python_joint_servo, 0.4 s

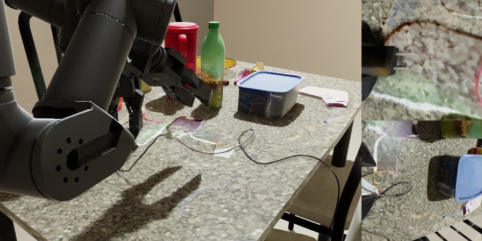R joints 1 -10 11 -138 -38 83 -46, 450 -178 131, 75 -10 -66, 6 -98 21, 40. L joints -70 20 -100 -94 158 -14 74, 386 -1 17, 0 2 -100, 43 -90 -1, 39. Camera -141 -617 389, 71 59 -38, 64 -77 0
right.servo_j([0.024, -0.176, 0.184, -2.417, -0.666, 1.447, -0.806])
right.gripper.move(0.040)
left.servo_j([-1.217, 0.355, -1.753, -1.646, 2.764, -0.242, 1.300])
left.gripper.move(0.039)

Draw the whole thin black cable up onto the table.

right.servo_j([-0.035, -0.172, 0.076, -2.269, -0.801, 1.363, -0.890])
left.servo_j([-1.235, 0.348, -1.778, -1.645, 2.783, -0.251, 1.283])
left.gripper.move(0.060)
